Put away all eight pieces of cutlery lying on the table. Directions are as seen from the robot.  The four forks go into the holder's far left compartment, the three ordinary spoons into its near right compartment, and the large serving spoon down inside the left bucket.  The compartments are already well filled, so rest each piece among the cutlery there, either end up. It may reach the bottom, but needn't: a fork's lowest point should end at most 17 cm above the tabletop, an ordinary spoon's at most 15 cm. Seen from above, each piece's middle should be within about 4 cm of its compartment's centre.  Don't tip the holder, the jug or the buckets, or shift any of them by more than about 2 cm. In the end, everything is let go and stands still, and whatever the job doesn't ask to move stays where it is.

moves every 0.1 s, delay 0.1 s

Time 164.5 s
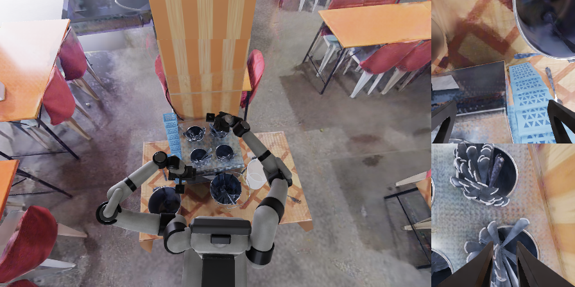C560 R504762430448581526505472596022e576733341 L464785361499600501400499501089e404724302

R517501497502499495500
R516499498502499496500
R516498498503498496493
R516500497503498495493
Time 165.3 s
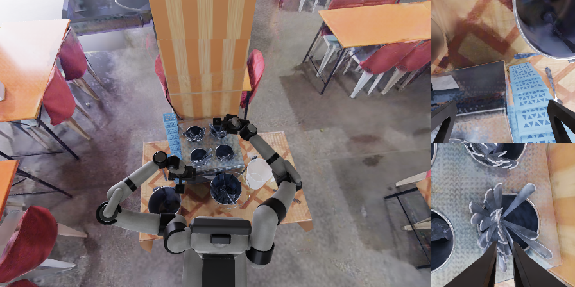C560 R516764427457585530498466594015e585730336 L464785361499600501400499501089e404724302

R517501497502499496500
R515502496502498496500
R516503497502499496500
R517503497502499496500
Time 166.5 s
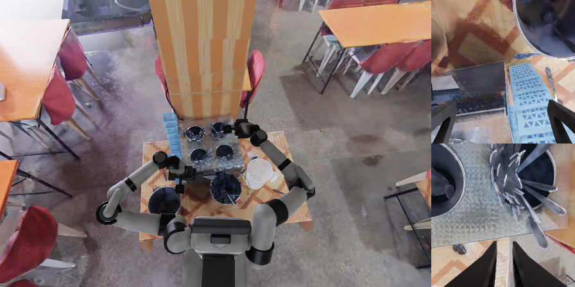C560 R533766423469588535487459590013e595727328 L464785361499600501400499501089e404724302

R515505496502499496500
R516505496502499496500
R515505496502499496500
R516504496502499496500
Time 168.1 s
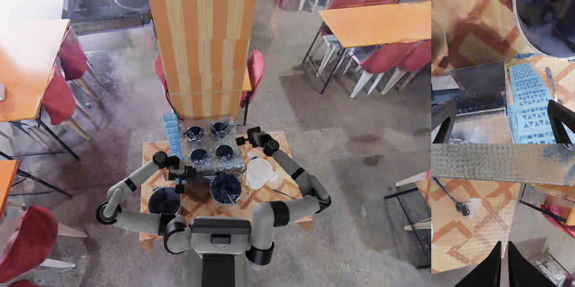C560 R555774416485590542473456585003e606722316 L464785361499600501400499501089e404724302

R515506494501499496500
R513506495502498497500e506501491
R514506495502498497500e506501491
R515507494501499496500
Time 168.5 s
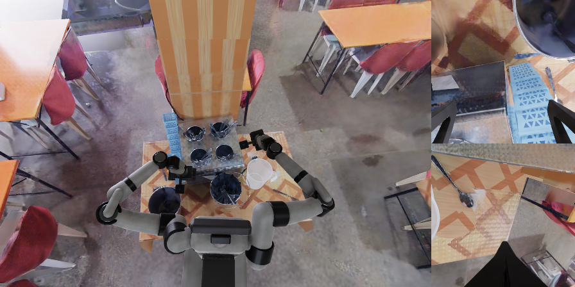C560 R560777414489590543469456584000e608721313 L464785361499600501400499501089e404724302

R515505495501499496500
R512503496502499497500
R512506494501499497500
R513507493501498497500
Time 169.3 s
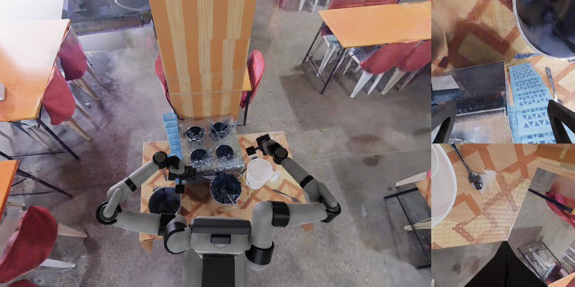C560 R571781410496589545462457582000e611718307 L464785361499600501400499501089e404724302

R513506494501498497500
R513506494501499497500
R512507493501499497500
R512507493501498497500
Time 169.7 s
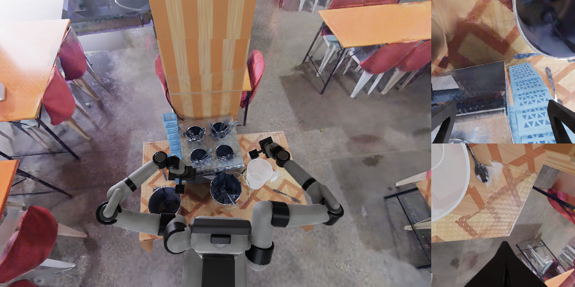C560 R576783408499589546459457581000e612717304 L464785361499600501400499501089e404724302

R513507493501498497500
R513506493501498497500
R512506492500498497500
R512506493500499497500
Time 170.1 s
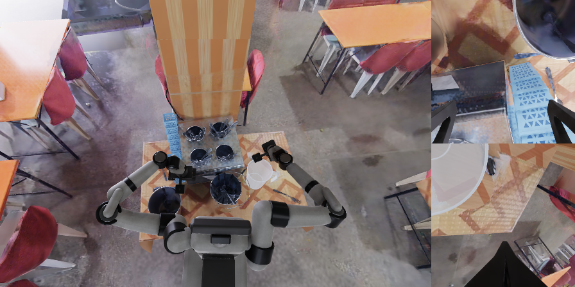C560 R580786405501588547456458579000e613715302 L464785361499600501400499501089e404724302

R512507493501499497500
R512507493501498497500
R512507492500498497500
R512506493500498497500
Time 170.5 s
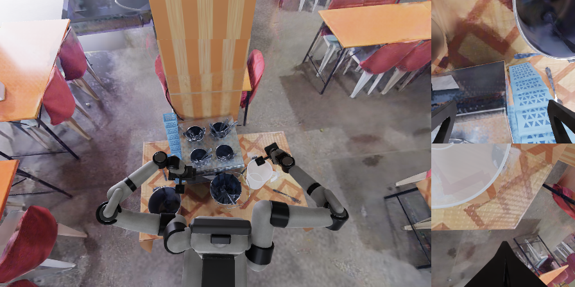C560 R585788402504588548452459578000e613713299 L464785361499600501400499501089e404724302

R512507492501498497500
R512508492501498497500
R512508491
R511507492500498498500
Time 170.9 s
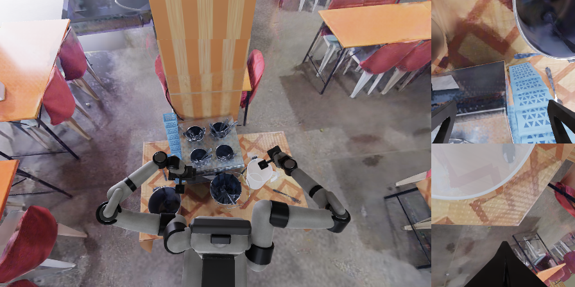C560 R589791399506587549449461577000e614712297 L464785361499600501400499501089e404724302

R513506493500498497500
R512507492500499497500
R512507492500499497500
R512508492500498497500
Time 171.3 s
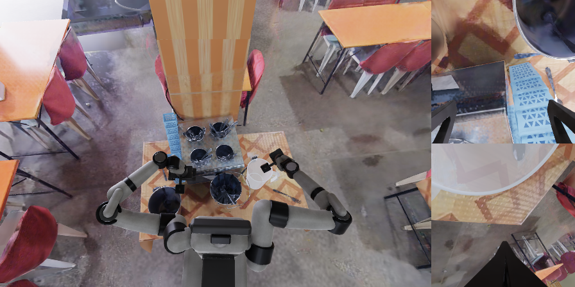C560 R593793397508587549446462575000e614711296 L464785361499600501400499501089e404724302

R512508492500498498500
R513509491500498498500
R514509491500498497500
R513509491500498497500
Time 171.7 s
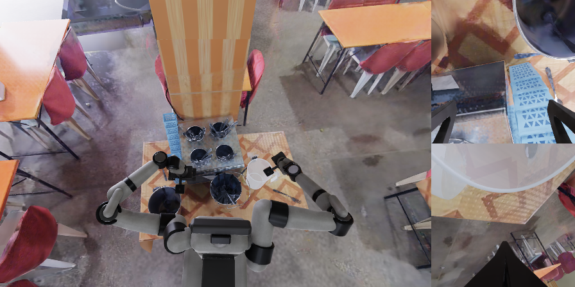C560 R597796394509586550443464573000e614710294 L464785361499600501400499501089e404724302

R512508492
R512508492500499498500
R511508492500498497500
R510510491500498497500
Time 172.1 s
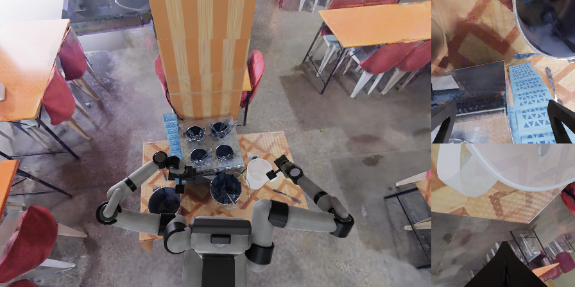C560 R601799391510586550440465572000e614709293 L464785361499600501400499501089e404724302

R510511490499498498500
R511510490499498498500
R511509491500498498500
R510510491500498498500
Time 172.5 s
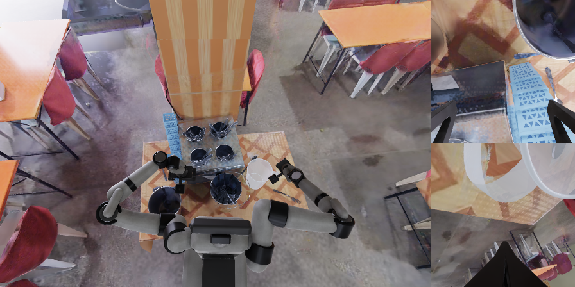C560 R605803387511586550437467570000e615709292 L464785361499600501400499501089e404724302

R510511491499498498500
R510510491499498498500
R509510491500498498500
R507512491500498498500
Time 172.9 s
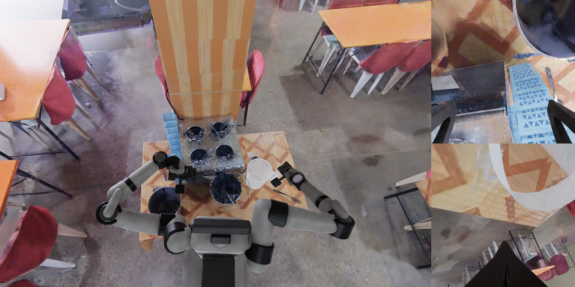C560 R608807384512586550434469568000e615709291 L464785361499600501400499501089e404724302

R507513491499498498500
R507512491499497498500
R506512492500497499500
R505513491500498499500
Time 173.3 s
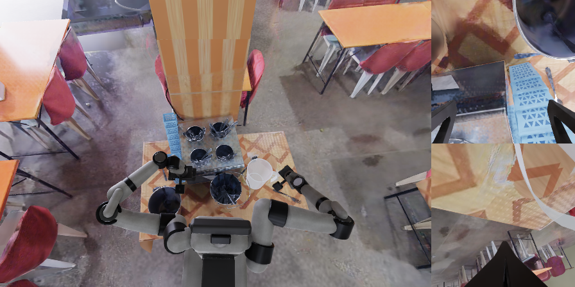C560 R610812381512586550431471566000e615711291 L464785361499600501400499501089e404724302

R506513491499498499500
R506512492499498499500
R505512493500498498500
R501514493500497499500
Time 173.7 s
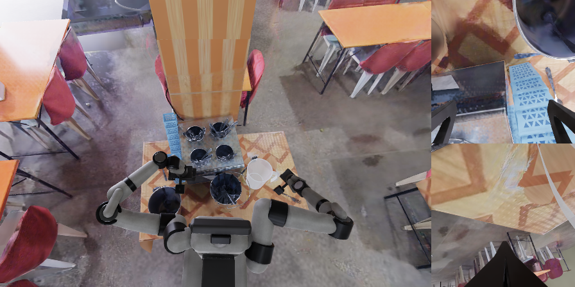C560 R612816378512586550428473564000e615712291 L464785361499600501400499501089e404724302

R501515492499497499500
R502514494
R500514494500498500500
R499515494500497500500
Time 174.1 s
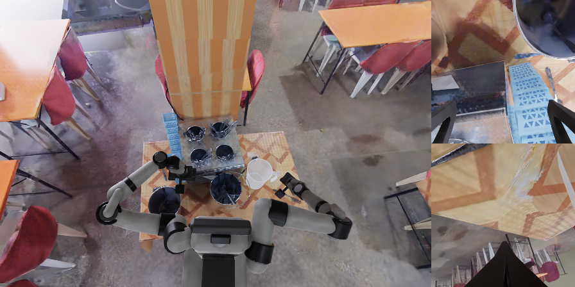C560 R613821375512586549426475562000e615714291 L464785361499600501400499501089e404724302

R501515493
R500514494500498499500
R499509497
R498508498500499500500
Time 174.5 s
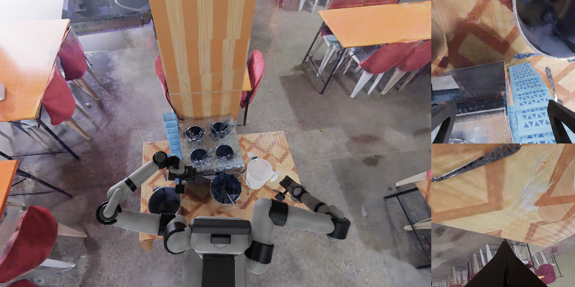C560 R614827372512586549424476560000e615717292 L464785361499600501400499501089e404724302

R499508499
R500510498500498500500
R499510499
R498509499
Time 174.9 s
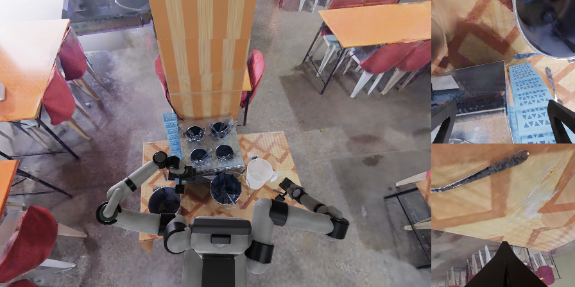C560 R614830371511587549423477559000e615720292 L464785361499600501400499501089e404724302

R497508499
R498506500501499500500
R499506500
R499505500
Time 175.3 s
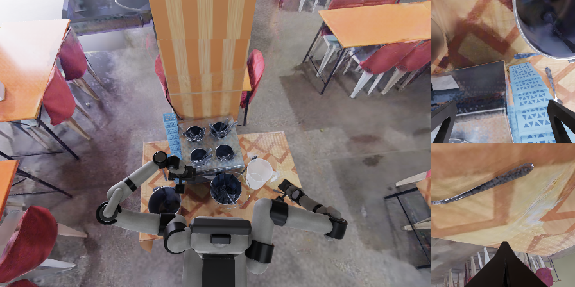C560 R613833370511587548422477558000e615722292 L464785361499600501400499501089e404724302

R499505500500499500500
R499504501
R499504501
R498504501
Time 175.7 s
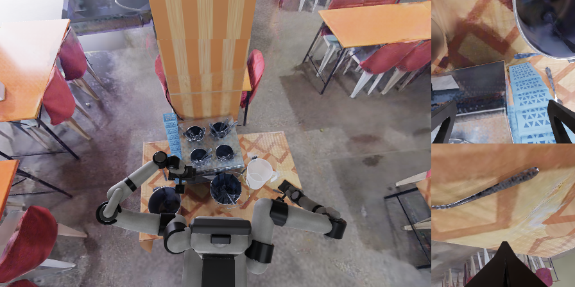C560 R614835369511587548422478558000e615723293 L464785361499600501400499501089e404724302

R499504501501499500500
R499504501
R500504501
R499504501501499500500
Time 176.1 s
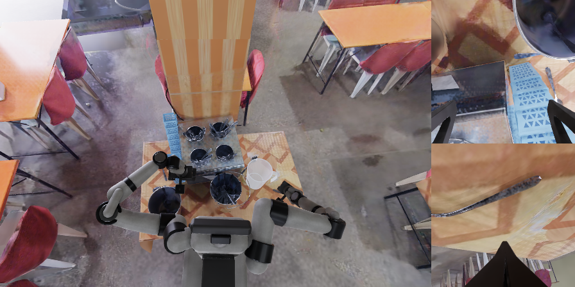C560 R613837368510587548421478557000e615725293 L464785361499600501400499501089e404724302

R499504502
R499503502
R499501502
R500500503
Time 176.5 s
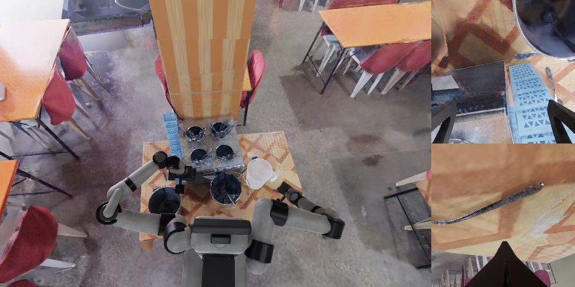C560 R613839368510587548421478556000e615726293 L464785361499600501400499501089e404724302

R501499503
R500499503
R500499502
R500499503
R500499503
R500499502
R499499502
R499499502
R500499502
R500499502
R499499502
R498504504
R497510505501499500500
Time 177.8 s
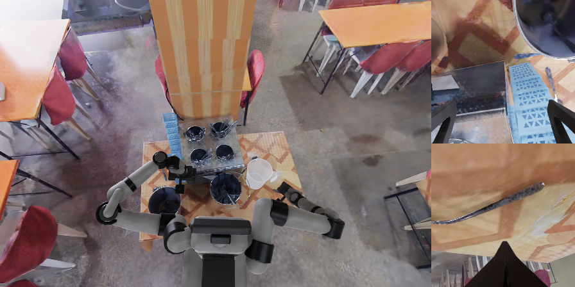C560 R613839368510587549421478556000e615727293 L464785361499600501400499501089e404724302

R495512506
R494512505501498501500
R496512505
R498513503
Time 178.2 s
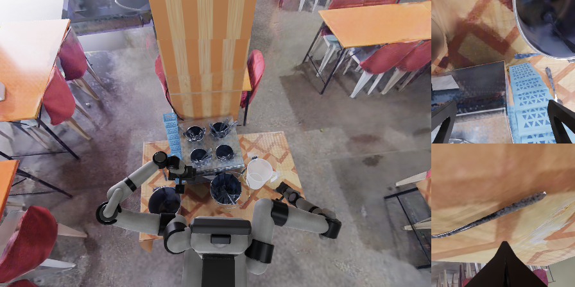C560 R612843370509586550420477555000e614731294 L464785361499600501400499501089e404724302

R498512500
R497510501
R497505499
R495502496
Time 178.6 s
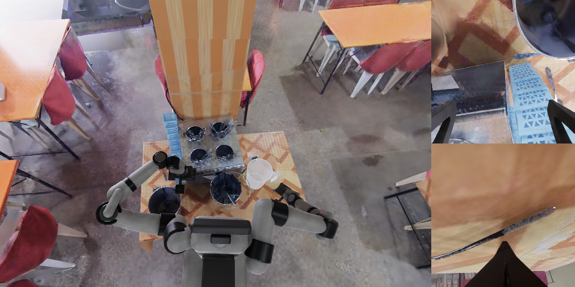C560 R612848370509586550420477555000e614735294 L464785361499600501400499501089e404724302

R495500491499504499500
R492499488499508498500
R496500486498510498500
R498500486498510498500
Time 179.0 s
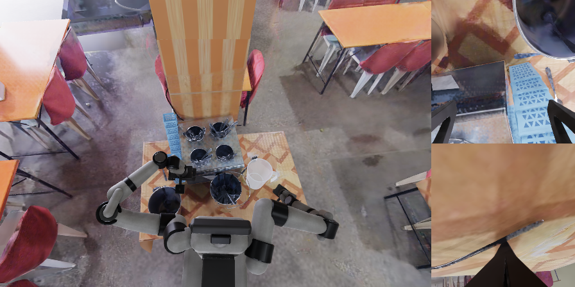C560 R608848367513586549423478559000e614734293 L464785361499600501400499501089e404724302

R498501484497511497500
R496501483497510498500
R497502483497510498500
R500502481497510498500
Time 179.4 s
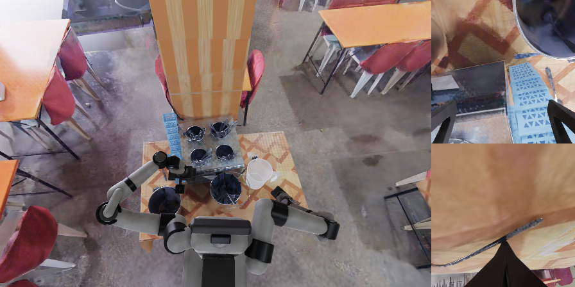C560 R607847363522587545431481570000e614733292 L464785361499600501400499501089e404724302

R499503481497510498500
R500503480497510498500
R501503479496510498500
R501503478496510498500
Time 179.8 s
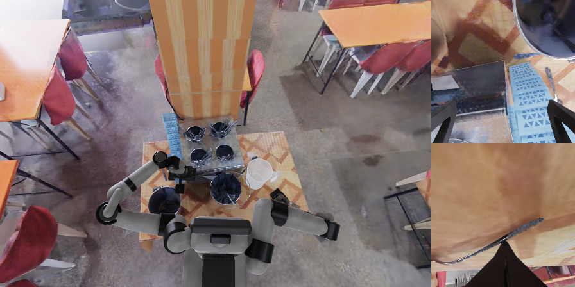C560 R607847358530586540440484578000e614733292 L464785361499600501400499501089e404724302

R502498485497507499500
R500492492498503500500
R502487498
R502485501
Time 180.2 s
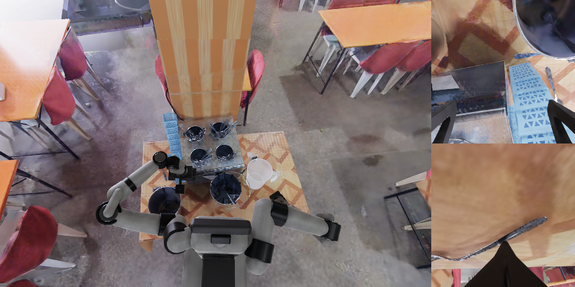C560 R606846353533587535445487583000e614731291 L464785361499600501400499501089e404724302

R502483503500502499514
R501484501499504499507
R500484500499504499506
R501483502500504498500
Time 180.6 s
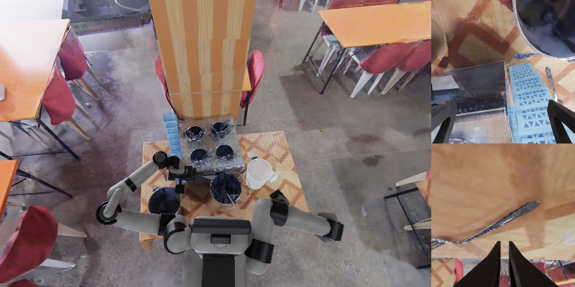C560 R606841353534588534447489584006e615727290 L464785361499600501400499501089e404724302

R502482501500504498500
R501482501499504498500
R501482501499504498500
R501488501500503499500
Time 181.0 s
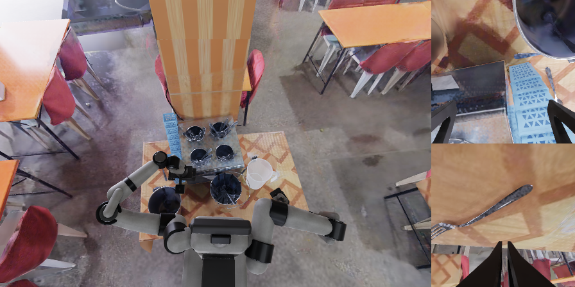C560 R605834353538587531450491586005e615723290 L464785361499600501400499501089e404724302

R499491497499508498524
R498490493497515496524
R494490496498512497514
R490496498499511498500
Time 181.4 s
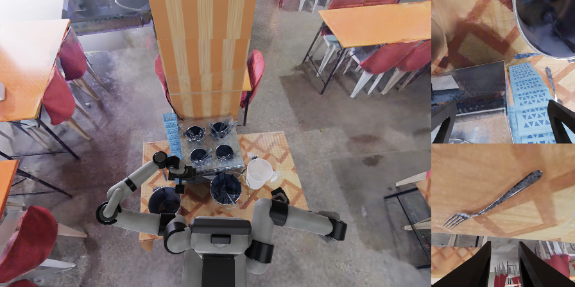C560 R606831350546586523462495592027e615723290 L464785361499600501400499501089e404724302

R493501493498514497500
R491503494498512499500
R493505498499507500500
R498507499500504500500
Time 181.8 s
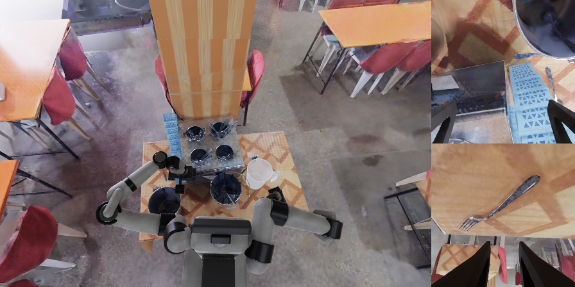C560 R603831349551585514477498597028e614728292 L464785361499600501400499501089e404724302

R499508499
R499508498500502500500
R499507500500502499500
R499506500500502499500
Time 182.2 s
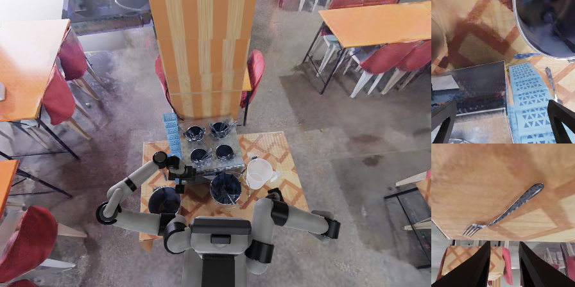C560 R603833348551585512480499598028e614731293 L464785361499600501400499501089e404724302

R498506499499502500500
R499505499499502500500
R500505499500503500500
R500505500
